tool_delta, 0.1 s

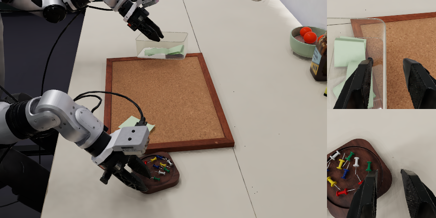R -41 534 423, 69 70 -17, -23 -1 -97, 27. L -18 480 906, 75 60 -28, -19 -21 -96, 35. Camera 571, -1 64 77, 100 1 0

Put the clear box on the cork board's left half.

R500500500500500500501 L482498515500498500485
